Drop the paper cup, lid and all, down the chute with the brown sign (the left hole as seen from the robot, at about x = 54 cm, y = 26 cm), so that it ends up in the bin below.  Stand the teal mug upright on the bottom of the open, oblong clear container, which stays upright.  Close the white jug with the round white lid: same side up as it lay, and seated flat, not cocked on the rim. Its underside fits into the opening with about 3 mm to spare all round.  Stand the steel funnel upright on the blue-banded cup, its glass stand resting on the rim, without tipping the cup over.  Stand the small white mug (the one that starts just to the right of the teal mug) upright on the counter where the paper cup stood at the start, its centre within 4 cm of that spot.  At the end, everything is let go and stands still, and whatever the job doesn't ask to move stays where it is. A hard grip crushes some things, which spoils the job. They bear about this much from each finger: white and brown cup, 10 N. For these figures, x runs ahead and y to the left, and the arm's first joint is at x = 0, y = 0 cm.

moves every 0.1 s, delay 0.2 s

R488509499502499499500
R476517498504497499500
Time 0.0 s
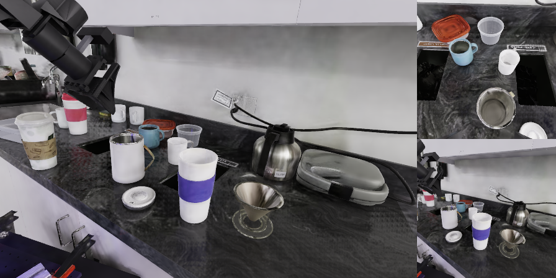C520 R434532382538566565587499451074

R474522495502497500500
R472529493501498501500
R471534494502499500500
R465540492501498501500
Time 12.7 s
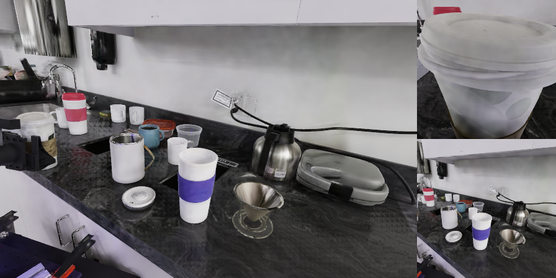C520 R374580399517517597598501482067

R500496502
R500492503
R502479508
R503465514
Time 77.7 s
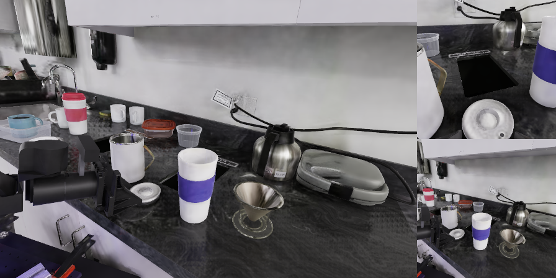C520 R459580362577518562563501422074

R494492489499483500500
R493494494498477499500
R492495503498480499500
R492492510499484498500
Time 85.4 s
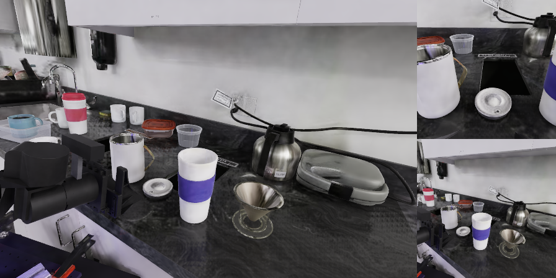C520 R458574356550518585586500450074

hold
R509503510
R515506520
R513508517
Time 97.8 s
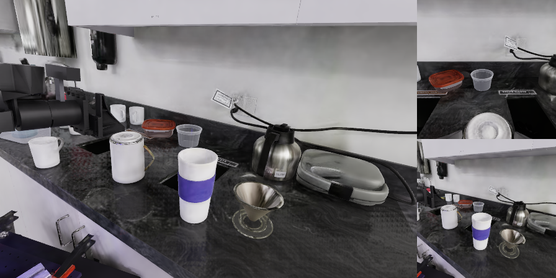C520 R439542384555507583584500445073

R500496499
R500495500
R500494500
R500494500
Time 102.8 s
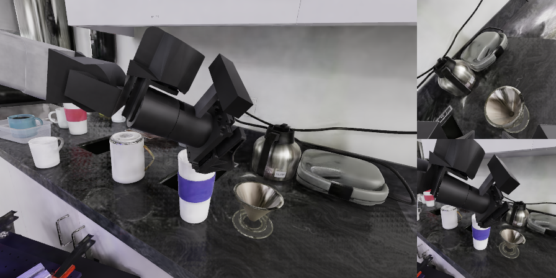C520 R516542339581540543521550416038

R517528486503505507500
R516522487503505504500
R516520487502505504500
R513522487502505505500
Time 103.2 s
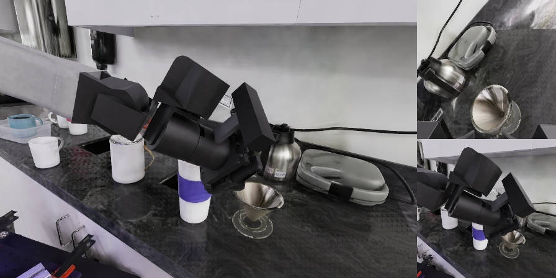C520 R521550336580544541514553416038

R512520488502504504500
R510518488502504504500
R510516488502504503500
R509515489501504503500
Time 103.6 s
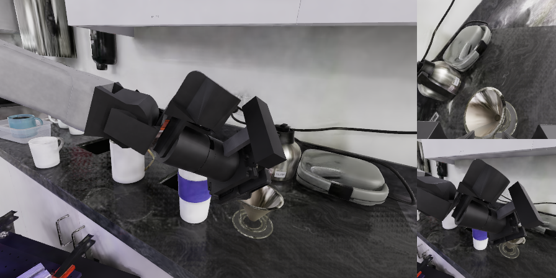C520 R523553335579546540511554417038

R509515489501503503500
R509516489501503503500
R508515489501503503500
R506513490501503503500
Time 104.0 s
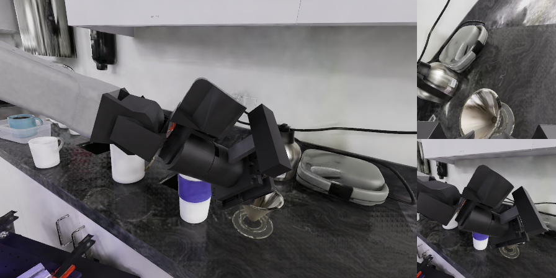C520 R525555334579546539509554417038

R505510491501503502500
R504508491501503502500
R504509491501502502500
R504509492
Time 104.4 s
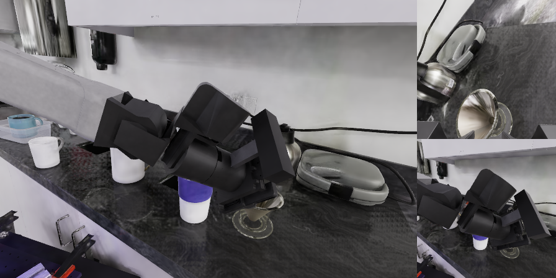C520 R526556334579547539508555417038

R503508493
R502506497
R501502499
hold
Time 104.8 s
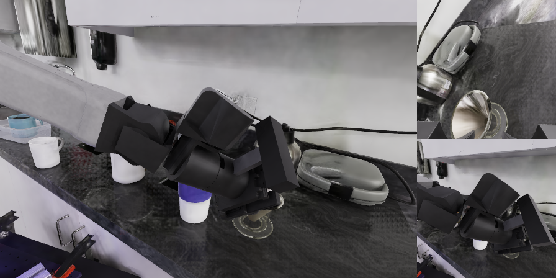C520 R527558331579548537506555417038

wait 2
R509504504
R519507508
R521513511
R517516512
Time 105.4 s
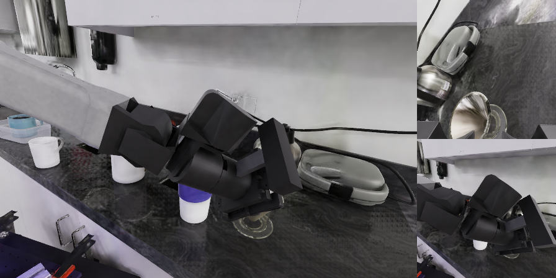C520 R529559331579548537506555417038

R512514514
R508511516
R505508516
R503507515
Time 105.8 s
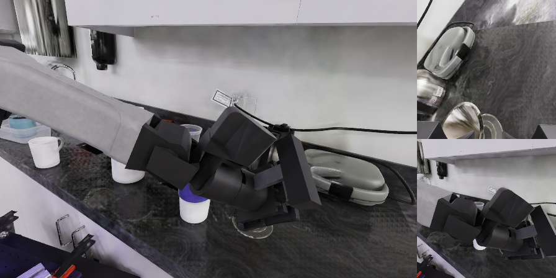C520 R535564332580548536504555417038

R503507513
R503507513
R503507513
R502507513
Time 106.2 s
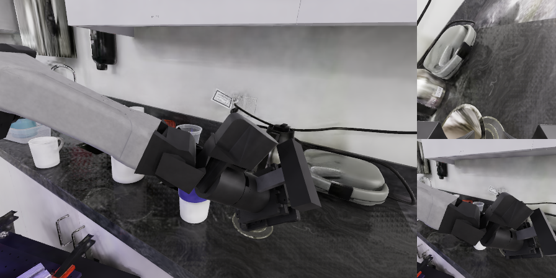C520 R537566335580548537505556417038

R501506512
R500504510
R499502509
R499500509
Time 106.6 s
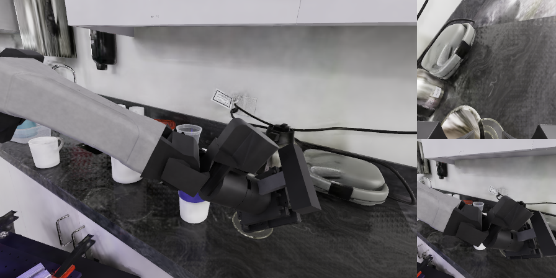C520 R538568336580548537505556417038

R499500509
R499500509
R498501508
R499502504
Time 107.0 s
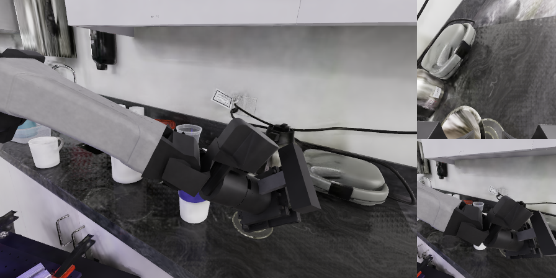C520 R538568337580548537505555417038

R499502501
hold
hold
hold
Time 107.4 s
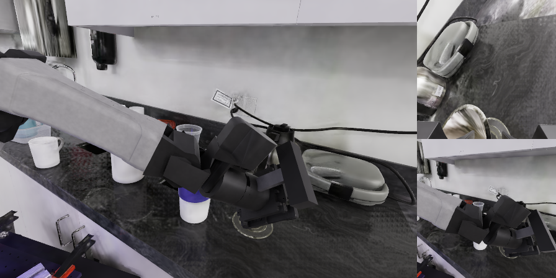C520 R538568338579548537506555417038

R499501500500500500462
R499501500500500500462
R499501500500500500478
R498503499500500501493
R498502499500500501493
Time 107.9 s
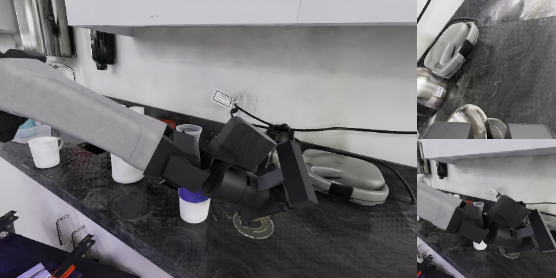C520 R538568338580547537506555417007

R499503499500500501493
R500498500
R501494500
R501479500
R502464500
R502442500500499497493
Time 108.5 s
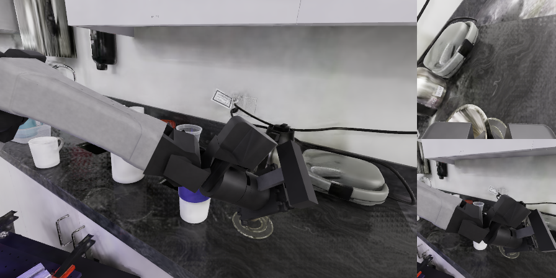C520 R537568338578550537504556417007

R503423501501499494493
R500413502501498491493
R497410502501498490493
R491411505502498488493
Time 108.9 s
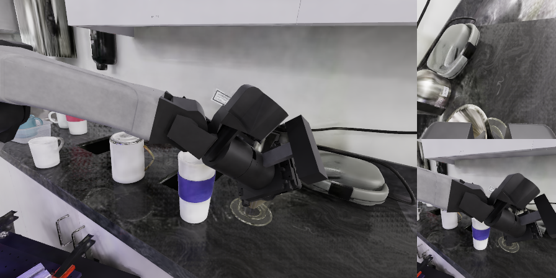C520 R536556338576553536501555416007

R489412507503498485493
R480416511503497484493
R471412514504497483493
R473423511504497485493
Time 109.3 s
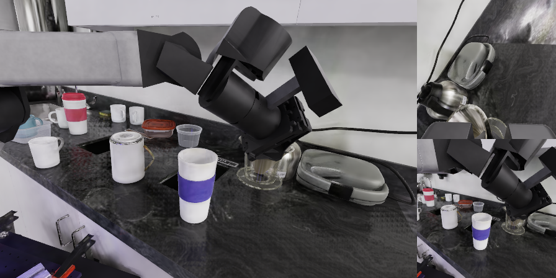C520 R536535338580547537505555417007

R465429508503498488493
R457441505502499493493
R451450505502498496493
R448461505501499498493
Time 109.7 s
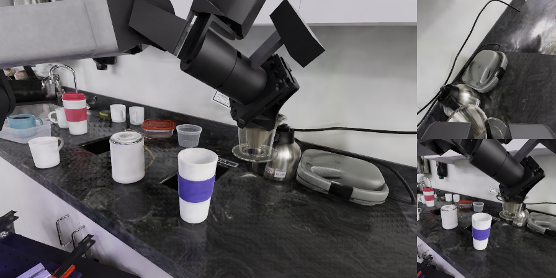C520 R530521341583541539511556418007

R447475503500499502493
R452485501500499504493
R460493500500499503493
R467496500500500502493
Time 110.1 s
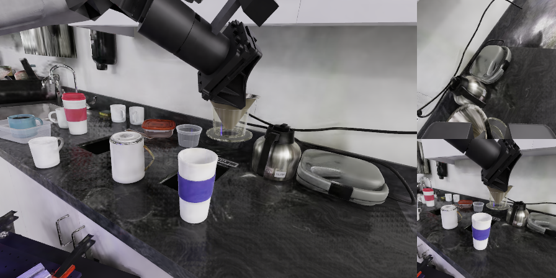C520 R513514342580545540510556417007

R470497501500500502493
R477497502
R483496501
R487496500
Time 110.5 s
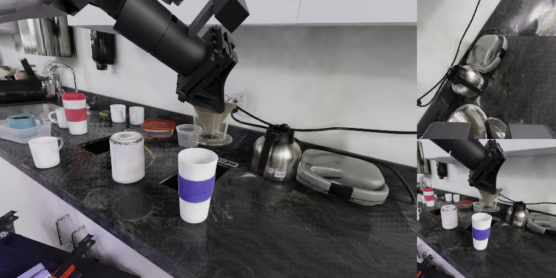C520 R507517342578549539507555417007

R489494500501500497493
R488493501501499497493
R489491501501499496493
R489491501501499496493
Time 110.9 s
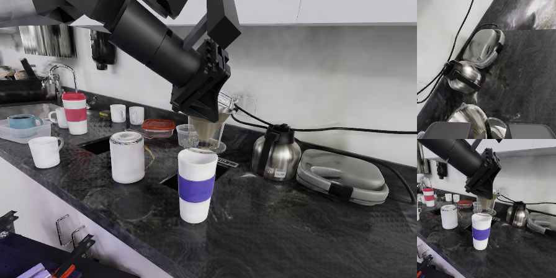C520 R505522342577551538505554416007

R489488501501499496493
R490486501502499496493
R491484502502499495493
R490483502502499495493
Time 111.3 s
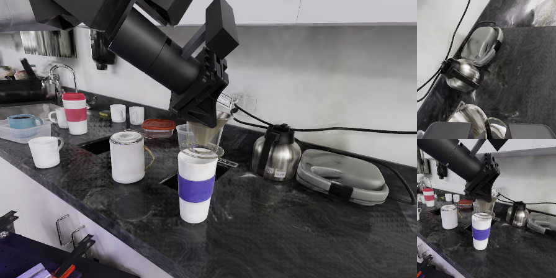C520 R505524342576552538505554416007

R490483501502499495493
R490482501501499495493
R492484502501499496493
R495490502
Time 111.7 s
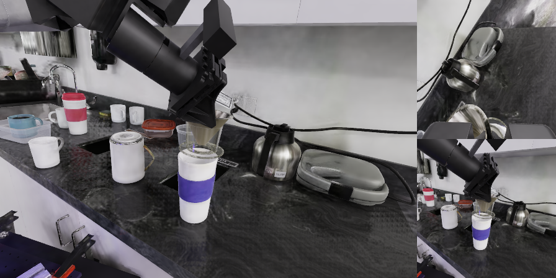C520 R504523342577551538506554416007

R499497502
hold
hold
hold
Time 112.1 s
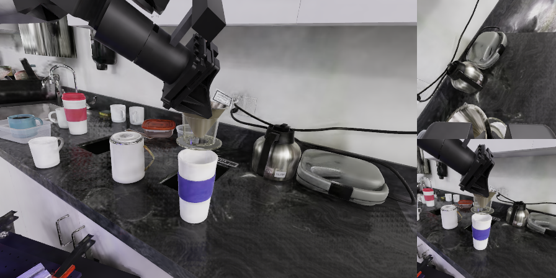C520 R502520342579548539508555417007

hold
R499506502501500500493
R498511503502500499493
R496513503
R494513501
R495509501
R495507500
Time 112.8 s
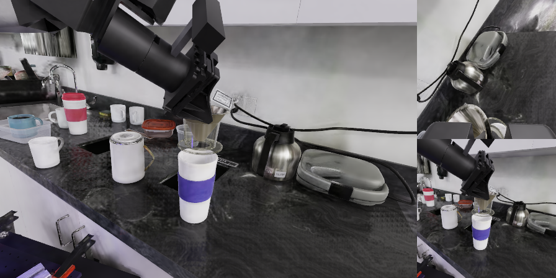C520 R503523343579547539508556417007

R496508500
R496508499
R496510499
R496507499
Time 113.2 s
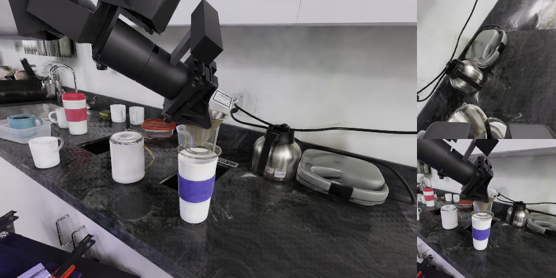C520 R503525343579547540508556418007

R496504499
R497501500
R497500499
R497500499
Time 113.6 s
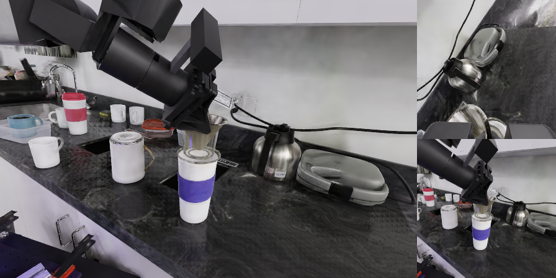C520 R503527343579547540508556418007

R497500499
R497500500
hold
hold
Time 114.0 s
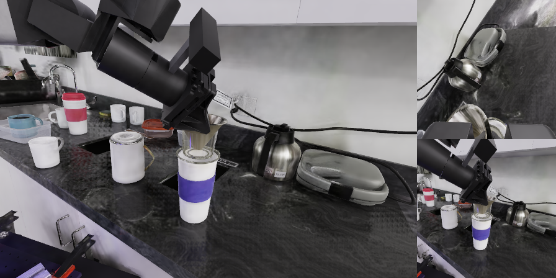C520 R502527343579547540508556418007

hold
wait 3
R500500500501500500527
R500500500501500500527
R500500500500500500523
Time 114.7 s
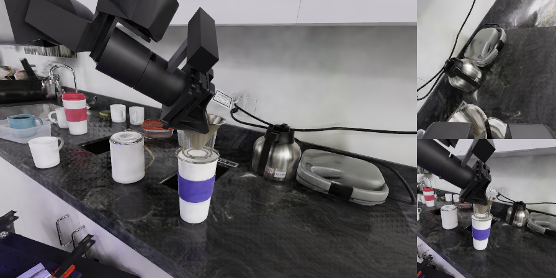C520 R502527343579547540508556418009

R500503499
R501505499
R501505499
R501505499
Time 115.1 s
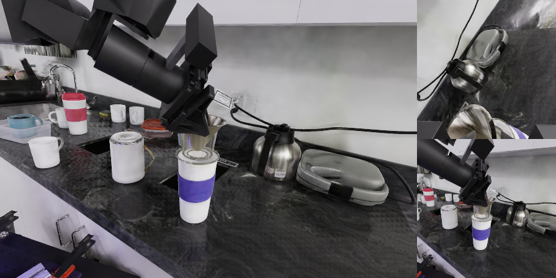C520 R502526343579545540509557418034

R499493489
R496482479
R490465477499500499540
R489448476500501494540
R479440480499499494525
R469436481499499494500
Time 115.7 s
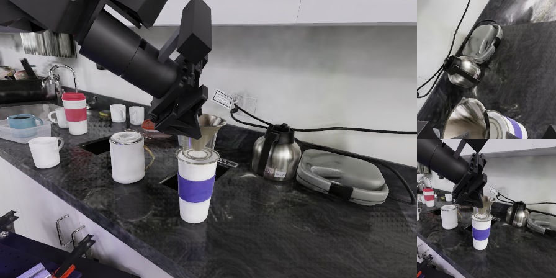C520 R498523339577550539505557418059

R480447486499499492500
R491466492499499492500
R498485495499499496500
R501495495
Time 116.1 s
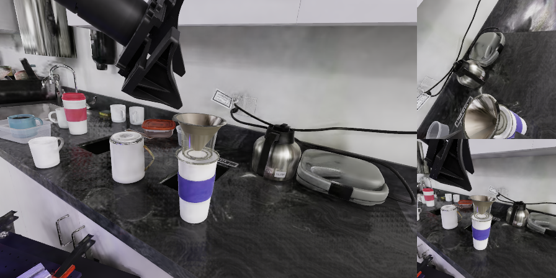C520 R490507334578548540506557418074

R503494495
R503493494
R503495496
R503500498
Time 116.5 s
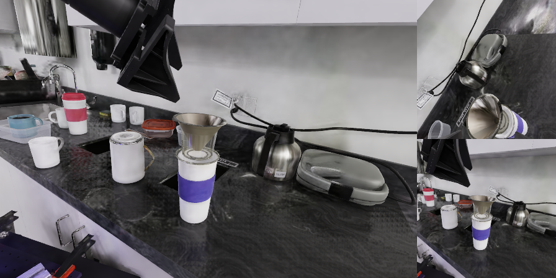C520 R489506334579547540508557418074

R503503499
R502502499
hold
hold
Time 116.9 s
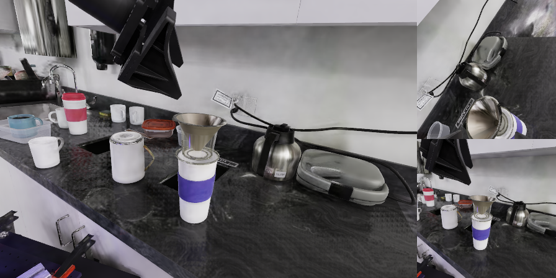C520 R490505333579546540508556418074

hold
hold
hold
hold
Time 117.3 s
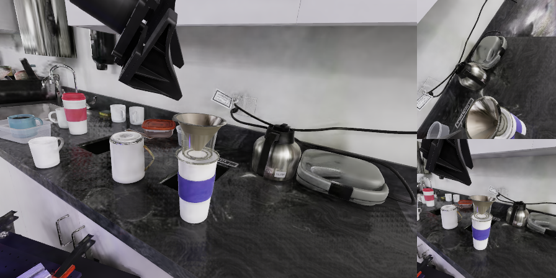C520 R490505333579547540508556418074

hold
hold
hold
hold
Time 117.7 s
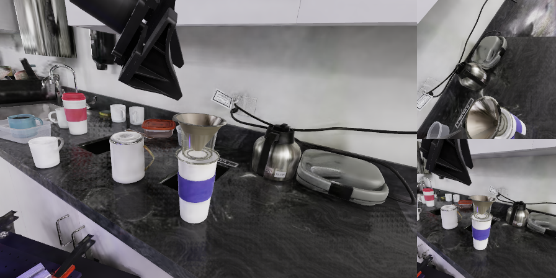C520 R490505333579547540508556418074

hold
hold
hold
hold
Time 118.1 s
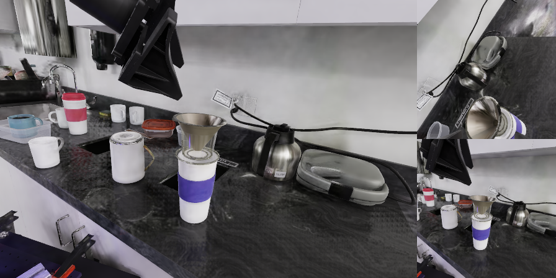C520 R490505333579547540508556418074

hold
hold
hold
hold
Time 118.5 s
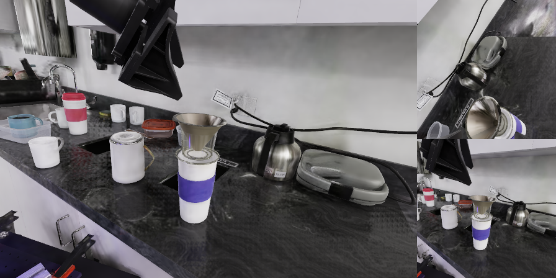C520 R490505333579547540508556418074

done
